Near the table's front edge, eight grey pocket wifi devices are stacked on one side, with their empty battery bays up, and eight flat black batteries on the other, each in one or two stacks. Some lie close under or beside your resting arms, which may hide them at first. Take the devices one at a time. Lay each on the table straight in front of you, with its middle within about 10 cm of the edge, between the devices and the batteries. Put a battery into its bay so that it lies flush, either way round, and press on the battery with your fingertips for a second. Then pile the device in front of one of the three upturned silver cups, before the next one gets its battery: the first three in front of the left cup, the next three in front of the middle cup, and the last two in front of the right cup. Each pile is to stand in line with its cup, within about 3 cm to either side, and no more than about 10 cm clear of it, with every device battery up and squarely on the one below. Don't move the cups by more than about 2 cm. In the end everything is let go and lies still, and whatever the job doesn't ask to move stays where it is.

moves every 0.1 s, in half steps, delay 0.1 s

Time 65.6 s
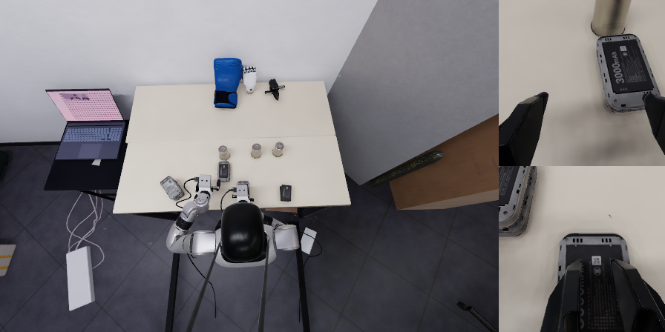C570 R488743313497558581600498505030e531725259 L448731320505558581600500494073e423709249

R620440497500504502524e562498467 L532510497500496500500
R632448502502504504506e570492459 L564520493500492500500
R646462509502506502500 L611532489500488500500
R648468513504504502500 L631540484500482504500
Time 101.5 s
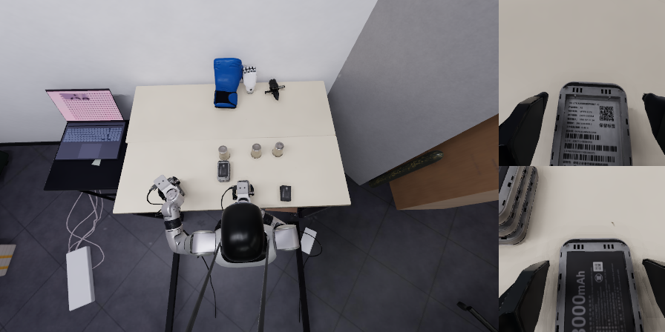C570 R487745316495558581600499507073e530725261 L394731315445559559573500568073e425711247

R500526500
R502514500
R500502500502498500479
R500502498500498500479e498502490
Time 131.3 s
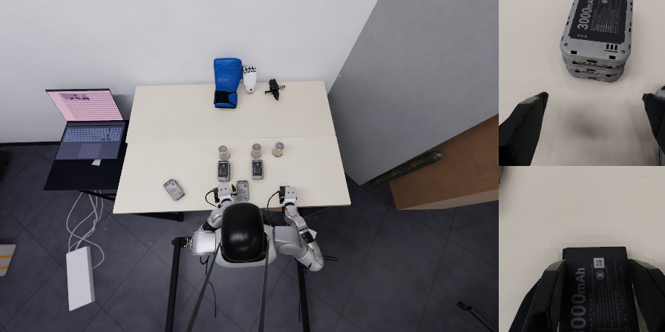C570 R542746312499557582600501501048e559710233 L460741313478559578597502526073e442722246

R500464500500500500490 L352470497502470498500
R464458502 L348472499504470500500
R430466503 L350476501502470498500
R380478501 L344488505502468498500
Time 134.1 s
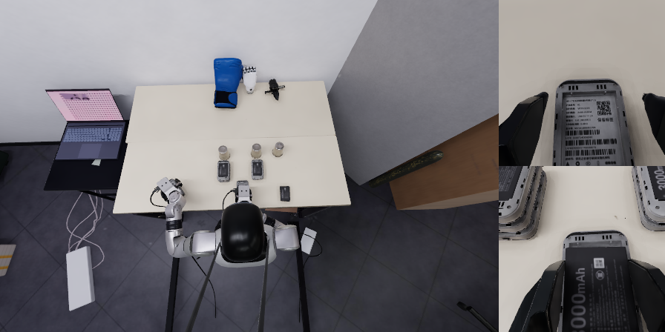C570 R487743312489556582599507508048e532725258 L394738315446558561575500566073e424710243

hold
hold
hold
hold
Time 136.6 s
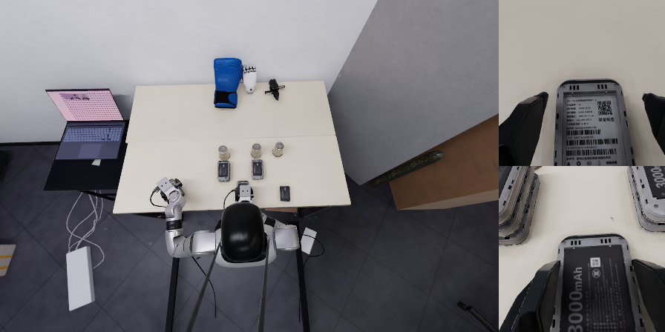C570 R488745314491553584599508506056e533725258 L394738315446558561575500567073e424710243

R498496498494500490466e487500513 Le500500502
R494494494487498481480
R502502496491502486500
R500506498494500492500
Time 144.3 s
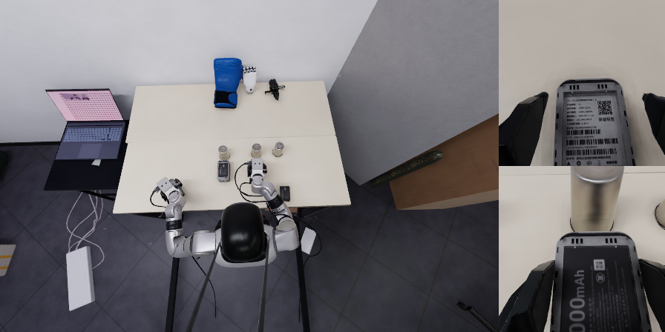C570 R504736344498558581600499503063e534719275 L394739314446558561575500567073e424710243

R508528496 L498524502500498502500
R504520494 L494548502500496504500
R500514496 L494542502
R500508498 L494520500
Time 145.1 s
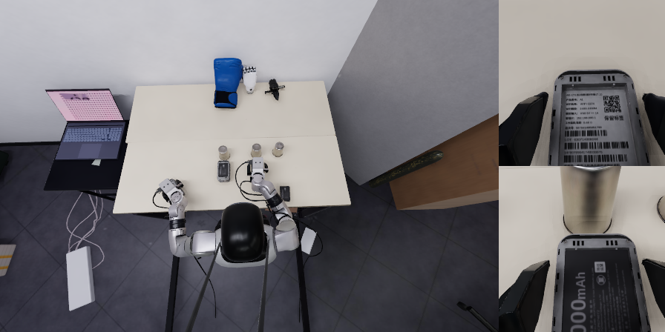C570 R505740345500559581600499501073e534719276 L393744315444557560573501568069e426712244

R502506498 L500500500500500500488
R500504498 L500500500500500500490
L502502500500500500490
L502500500500500500490
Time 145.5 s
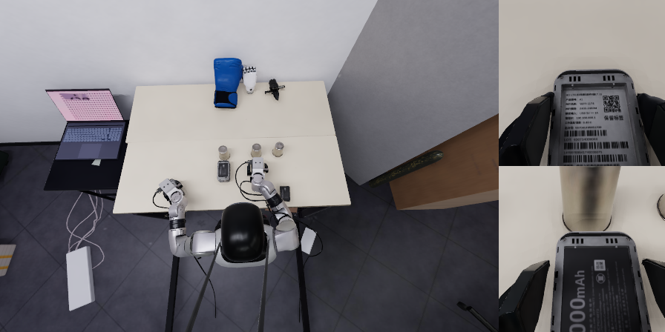C570 R505741344500560580600498501073e533719276 L393744315444557560573501568063e426712244

R500482500 L500474498
R500462500 L502448498
R521452481502498502487 L535438480500508498490
R544458460502498502487 L568446459500514498490
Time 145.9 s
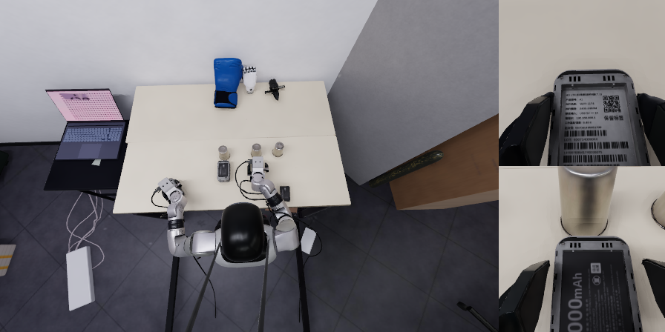C570 R506738344501560580600497501070e534719275 L394740314444557560574502568063e425711243

R575470431502500502493 L618466463502524498490
R592478416 L647478479504530498490
R602484406506498504500 L663494491502534498490
R600484408508496504500 L664506493500536500490
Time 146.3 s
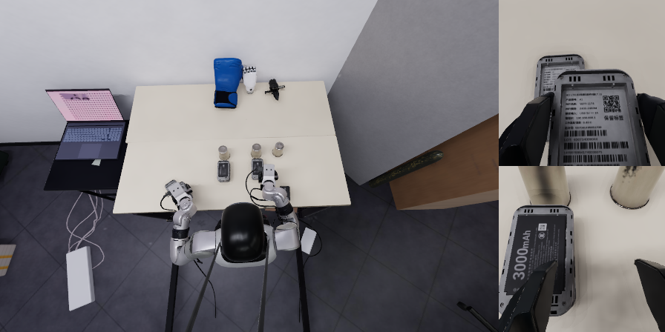C570 R521735331502562579600497499061e543720264 L413735309453558567582501557063e428713236

R594502414510496504500 L666514497500536500490
R590520420510498506500 L666516501500536502490
R570522451512502503500 L666520501500536502490
R545514482514500501500 L666522499498536502490
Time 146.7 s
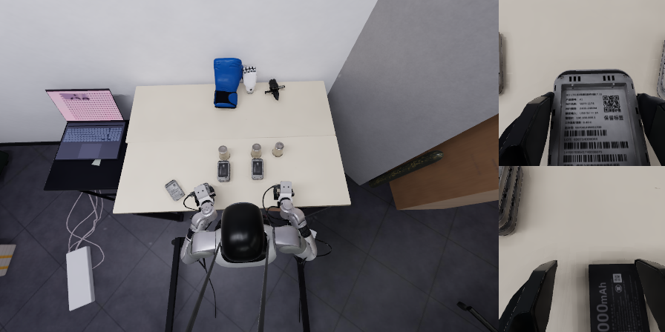C570 R538741313499563577600500501061e556715241 L442737309469558575592500539063e436719238

R520506501512500499500 L668524502498536502490
R512508499e503492488 L612518499498526502490e543516522
R504500498 L610522497498526502490
R504502496e504496498 L572514497498516500490e523506515
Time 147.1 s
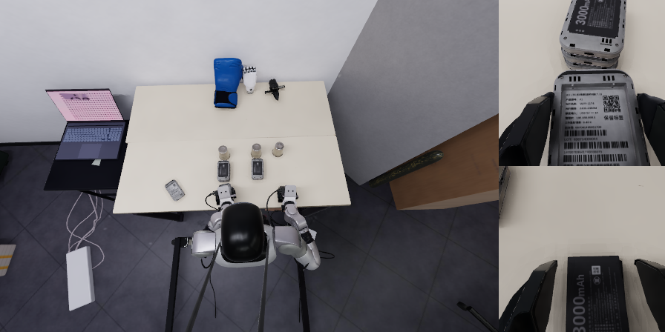C570 R541742312499558581600501500061e557712234 L466740310482558580598501522063e446723243

R506502496e502496496 L550508498500510500490e509504516
R506502496e502496496 L514502495e489498512
R504502496e502498498 L512502495e488498509
R504502498 L570512505498514496490
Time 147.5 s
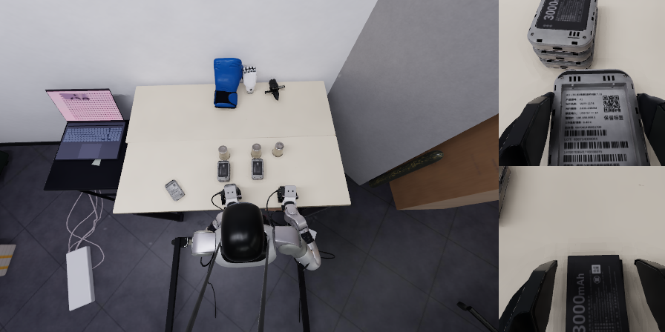C570 R541742312499559581600500501061e558712234 L472741310484557581598503518063e448724246

Re502498500 L570512505498514494490e527504525
Re502498500 L544510502498510498490e511502521
Re502500500 L506504496e489498514
L564512509498512500490
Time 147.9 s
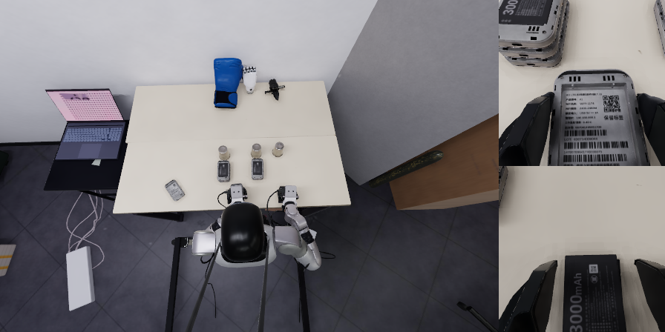C570 R542742312500558581600500500061e558711234 L479743311489557581599502513063e450724250

L561518525498512498490
L538522538498510500490
L501516526
L501506512
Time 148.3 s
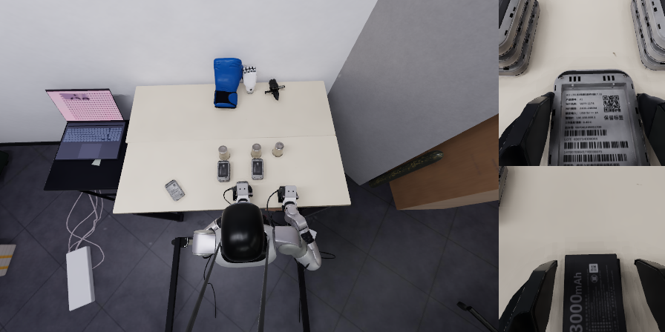C570 R542742312500559581600500500061e558711234 L486745316493558581600502507063e453724255

hold
L504498500
L504498500
L504498500
L504498500
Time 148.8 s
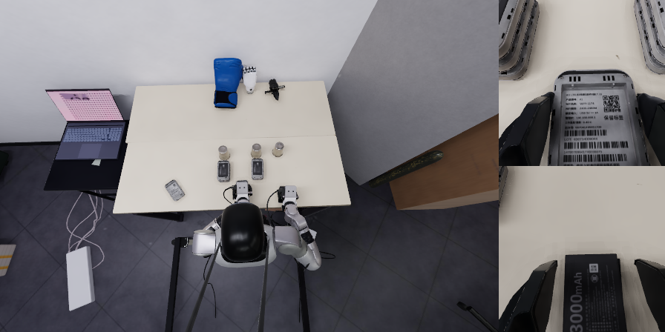C570 R542742312500559581600500500061e558711234 L486746317493558581600502508063e453724256

L504498500
hold
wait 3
R498518502 L500508500
R494536506504498500500 L500518500502498500490
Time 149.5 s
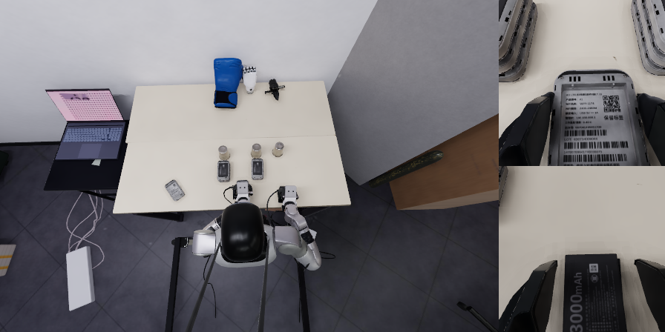C570 R542743312500559581600500500061e558711234 L486746317493558581600501507063e453724256

R496530506 L500516500
R498514504 L498510500
L498502500500500500514
R498498502 L498502498500500500511
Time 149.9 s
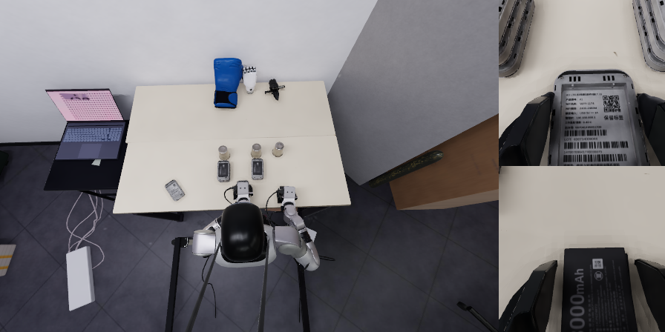C570 R541747312499558582600500501061e557712233 L487748317493558581600501508064e453724255

L498502498500500500507
hold
R498498500500500500477 L498480500
R498498502500500500477 L498460500
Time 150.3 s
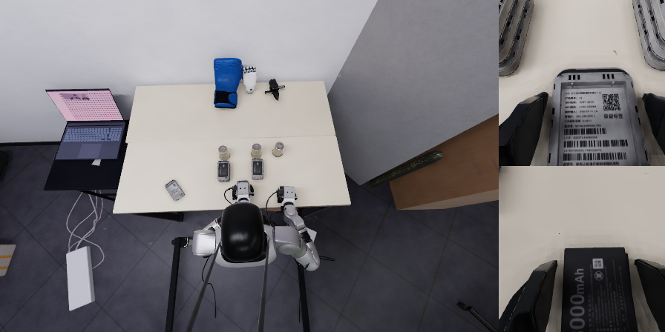C570 R541747312499558582600500501056e557712233 L487748317493558582600501507073e453724255

R498498502500500500487 L468462495500494500500
R500498502500500500490 L440474489498488498500e485502471
R500480500500500500490 L395480483498478500500e466500450
R500462500500500500490 L369476482500472500500
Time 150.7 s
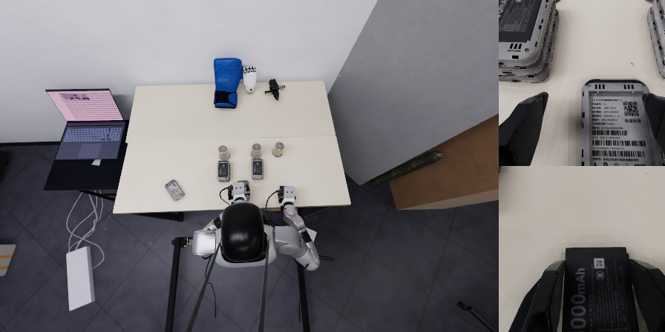C570 R541747312500558582600499501048e556713234 L479743316489558581599501513073e450724253

R452462510 L354474487502472500500
R403474518 L356478488502472496500
R361482516500496504490 L354484491502470496500
R352488503496492504490 L352488495502468496500
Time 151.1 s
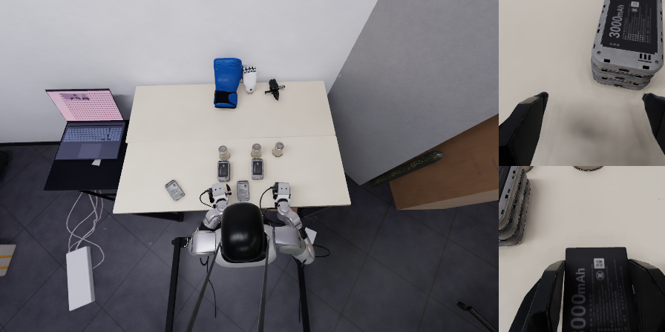C570 R531740316500556583600501500048e552718240 L454740313474558577595503530073e440721244

R348486499496488506490 L350492499502468496500
R348484497496488504490 L344498501502468496500
R404498494496490500490e446512538 L396500501502478496500e481486487
R454506492496494496490e491502522 L448498502502486498500e498498496
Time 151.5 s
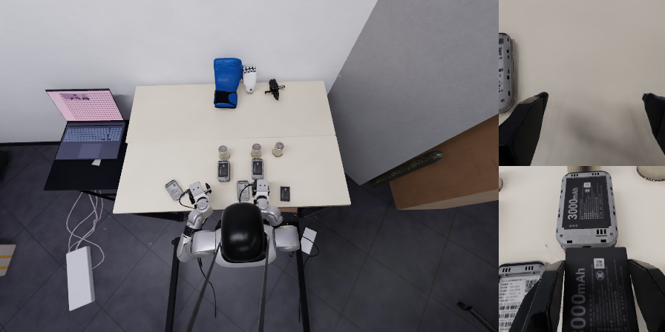C570 R505736317493555583600507504048e536725250 L429739312462558572589501546073e431716239

R441522483498494500490 L430502503500484500500
R435516487498494506490e480502509 L436502501498486502500e486490501
R456510490e492500510 L454500500500490500500e490492502
R488502497e509498514 L486496501e498498500
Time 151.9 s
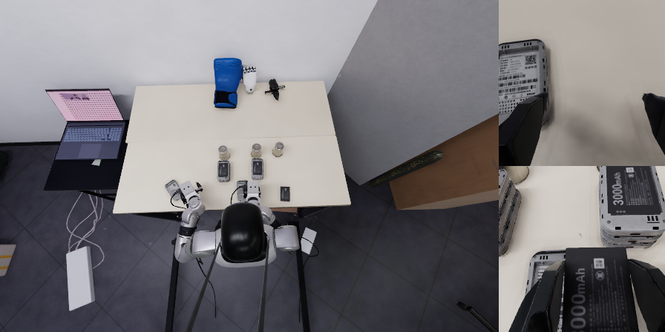C570 R497738316492557582600506506048e533725253 L419740312457558569585501553073e430715238

R488502495e511498515 L490496502e498498500
R488502497e511498515 L490498500e498498500
R488500497e511498515 L490498500e498498500
R442514489500494504490 L440502503500488500500
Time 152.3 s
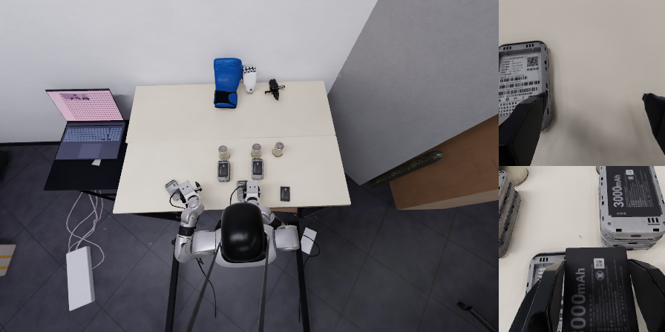C570 R496738316492556582600506506048e534725255 L419740313457558569585500553073e430715239

R446516490e480500509 L442502501500488500500e488492505
R468510495e491500512 L460502500500490500500e492494504
R486514495 L436504507502486500500
R486512495e502500508 L442504507500488500500e489492512
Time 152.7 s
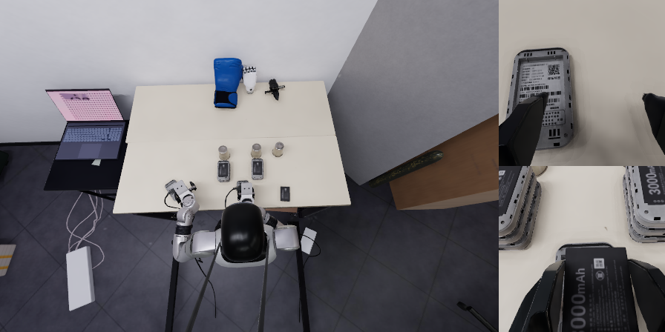C570 R489740314489556582599508508048e532725257 L411740313453559566582500558073e428714239

R490508498e503498512 L458502502500490500500e494496508
Re511496519 L488498499e500500500
R488514493 L442502505500488500500
R488514491 L426506507500486500500
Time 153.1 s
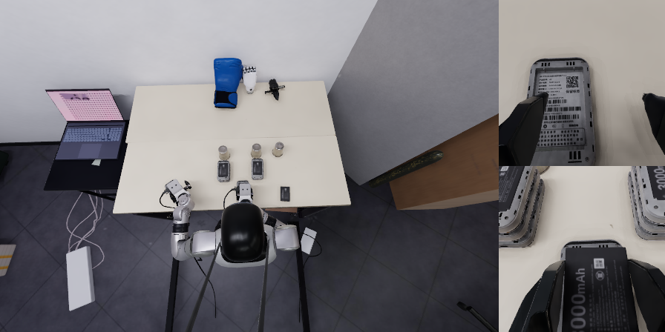C570 R488742314489556582599507508048e532725258 L404741314450559564579500562073e427713241

R492508496 L422506505500484502500
L454502500500490502500
L474496501502494504500
L488494501
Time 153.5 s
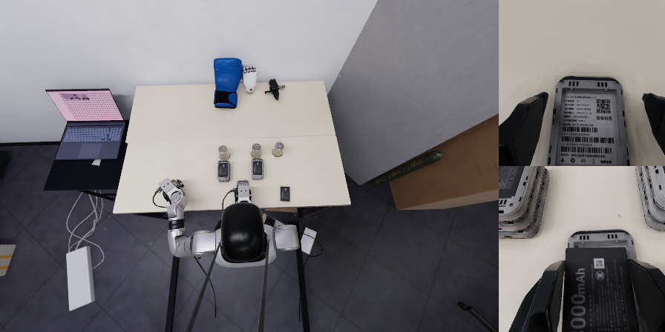C570 R486743312489557582599508509048e532725258 L395743314446560560574500567073e425712244

L490492502
L494494502
L496494502
L496494502
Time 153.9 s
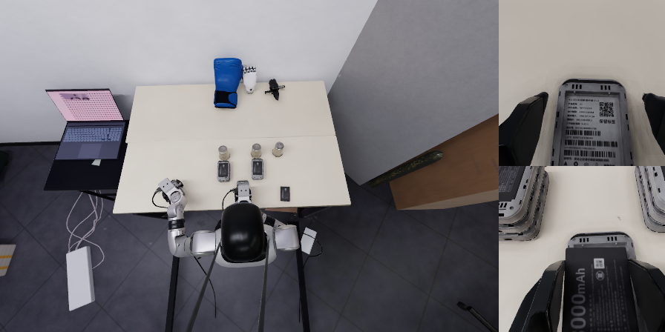C570 R486743313489556582599508508048e532725258 L394743315446559560574500568073e425712244

L496496500
L496498500
hold
hold
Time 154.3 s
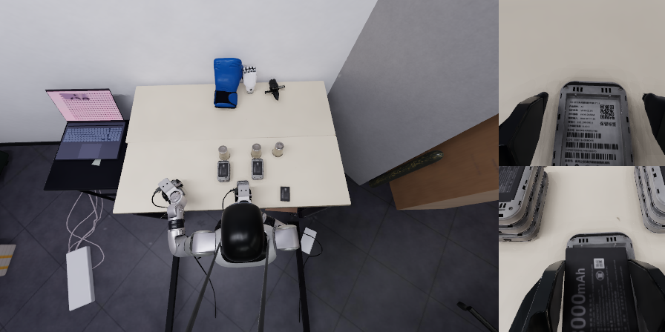C570 R486743313489556582599507508048e532725259 L393742315445558560574500568073e425712244

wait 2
R497500516504502502490
R497500532508502502490
R497500526506502502490
R501500512
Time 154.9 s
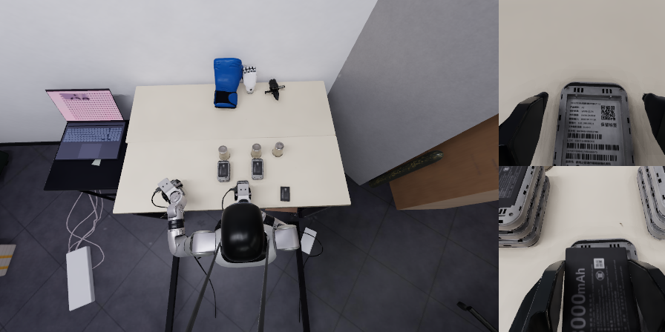C570 R486743315489554583599507509048e532725260 L393742315445558560574500568073e425712244

R504500500
R506502496
R510504494
R508502492
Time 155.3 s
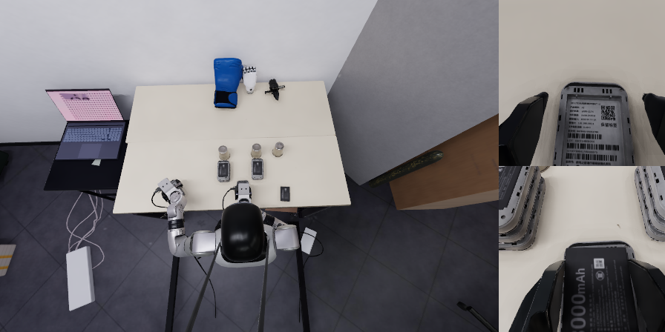C570 R487744316490554583599507507048e532725260 L393742315445558560574500568073e425712244

R506500490
R506500490
R504500494
hold
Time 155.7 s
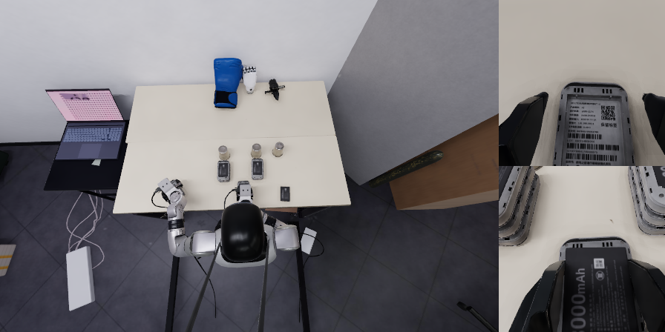C570 R488745315490554584599508507048e534725258 L393742315445558560573500568073e425712244

R500500498500500500514
R500500498500500500508
hold
hold
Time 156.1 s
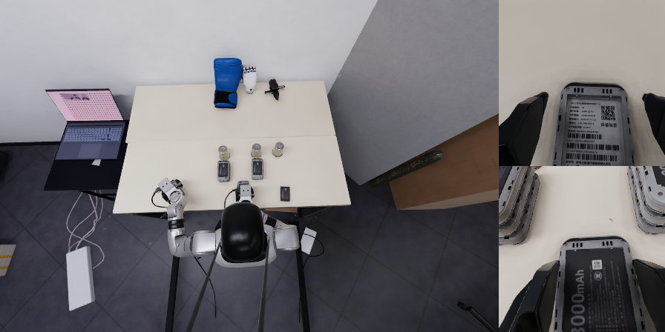C570 R488745314490554584599508507057e534725258 L393742315445558560573500568073e425712244

hold
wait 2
R498496496495500488466
R498496496495500488466e484500505 Le500500502
R496496494489500481480e470500507
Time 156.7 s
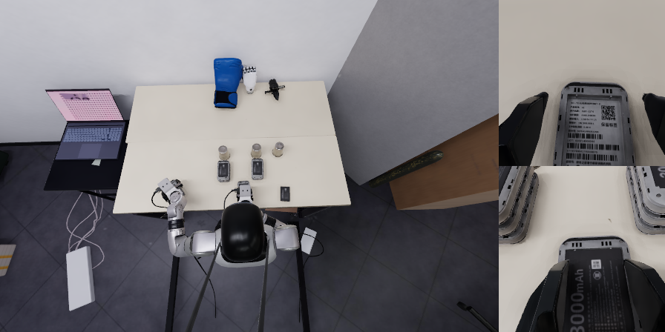C570 R488744314491554583600505507035e533725258 L393742315445558560573500568073e425712244

R502504496491502488500
R500506500494500494500
R504516500
R502522500
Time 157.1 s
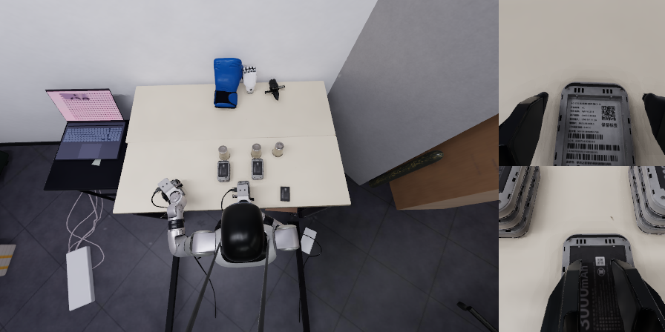C570 R487744313495558581600499507023e530725258 L393742315445558560573500568073e425712244

R502520500
R502516500
R502516498
R502516496
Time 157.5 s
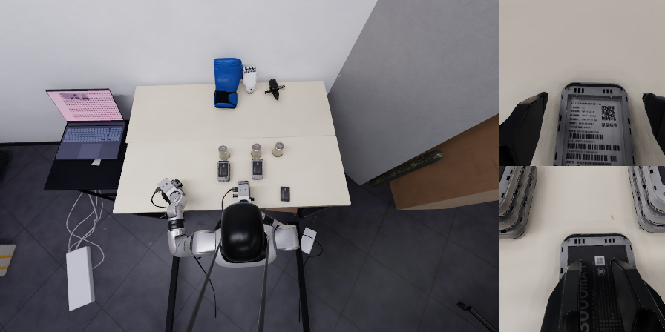C570 R488745314495557582600501506023e530725258 L393742315445558560573500568073e425712244

R502516494496500496500
R504516494496500496500
R504516494494500496500
R502516494494498496500
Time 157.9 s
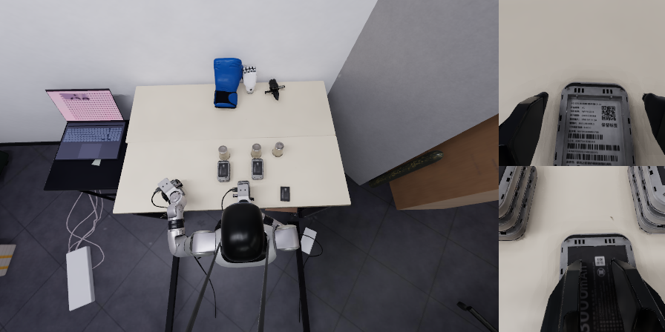C570 R487745314495556583600501506023e530725258 L393742315445558560573500568073e425712244

R502516494494498496500
R502514494494498496500
R502514494494498496500
R502514494494498496500
R502514494494498496500
R502514494494500496500
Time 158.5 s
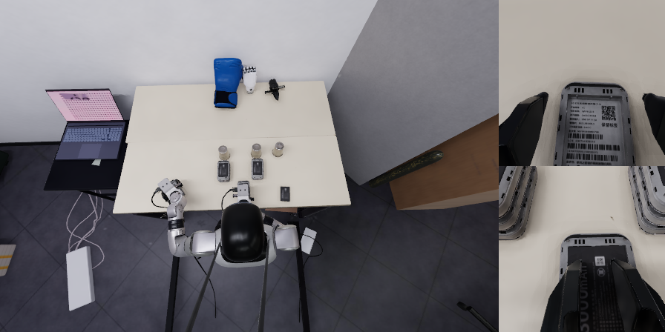C570 R487745314495556583600500506023e530725258 L393742315445558560573500568073e425712244

R502514494
R502514494
R502514494
R502514494
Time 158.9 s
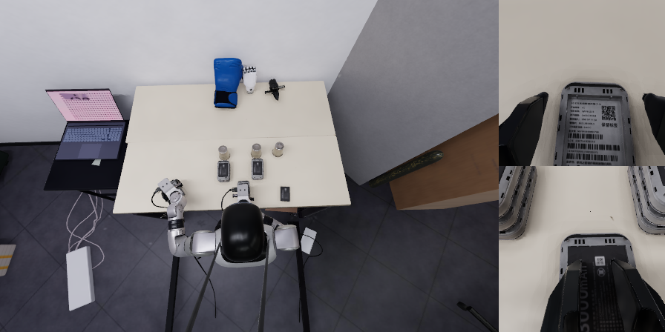C570 R487745314495556582600499506023e530725259 L393742315445558560573500568073e425712244

R502514494
R502514494
R502502504
R503488514
R503490512496500500540
R502492508500500502540
R498494504502500502536
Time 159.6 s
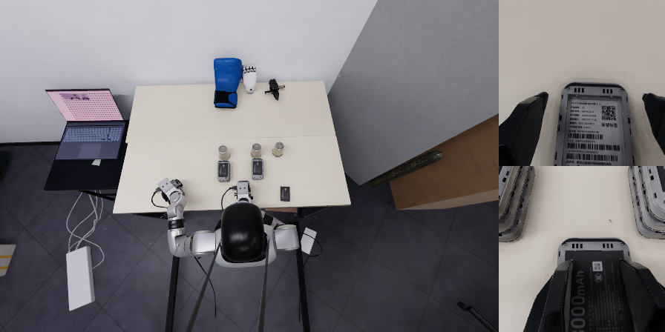C570 R488745315496559581600498507046e530725260 L393742315445558560573500568073e425712244

R500494504502500502518
R500494504502500502507
R498494504
R498496504
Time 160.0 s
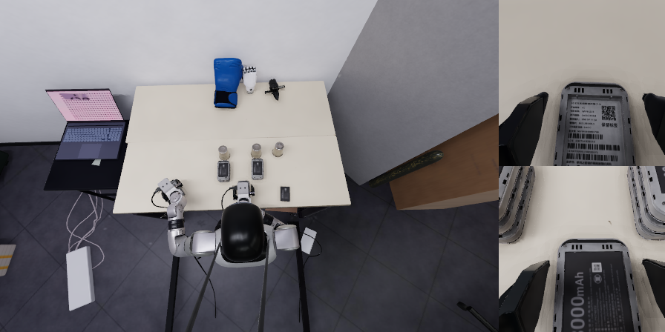C570 R488745316496558581600498507073e530725260 L393742315445558560573500568073e425712244

hold
hold
R500514500
R500532500
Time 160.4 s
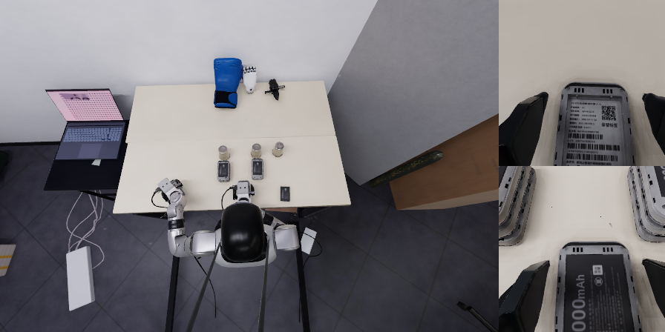C570 R488744316495558581600499507073e530725260 L393742315445558560573500568073e425712244

R502530498
R502516498
R500504498500500500479
R500504498500500500479
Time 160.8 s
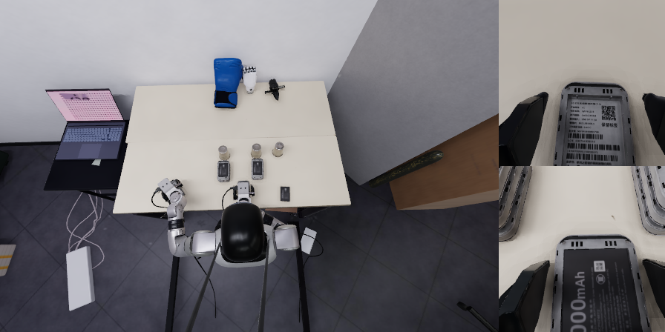C570 R488748316495558581600500506069e530725260 L393742315445558560573500568073e425712244

R502504498500500498489
R500504498500500498490
R502504498500500498490
R502504498498500498490
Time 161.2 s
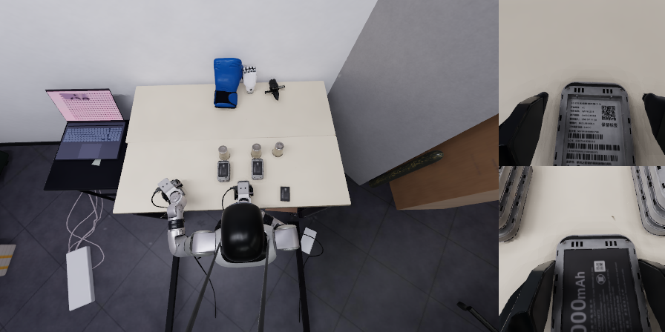C570 R488748316495558581600500506063e530725260 L393742315445558560573500568073e425712244

R502486498
R500468498
R539456482e517502473
R577448471e548502450
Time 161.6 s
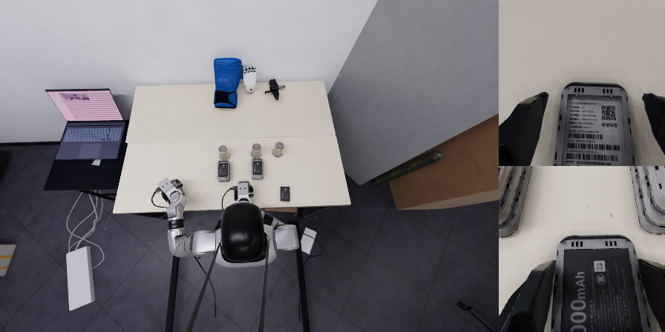C570 R488746315495560580600498507063e532725259 L393742315445558560573500568073e425712244

R613444475
R619436491508500506490
R622438505506500506490
R624438514506502506490
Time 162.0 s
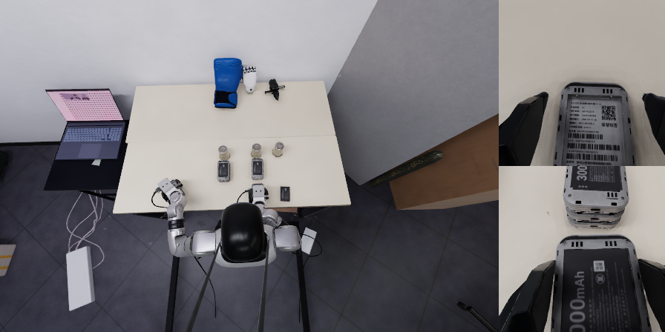C570 R509739311497560580600497506063e544722251 L393742315445558560573500568073e425712244

R623448534506502506490
R622460548504502506490
R590490584506504506490
R565520611506506506490
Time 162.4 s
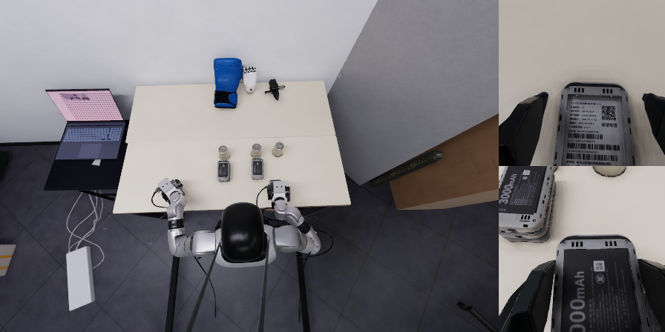C570 R530734316496560580600498507063e559714250 L393742315445558560573500568073e425712244

R533548624504506504490
R521566623502506498490
R508556592
R513542565500504496490
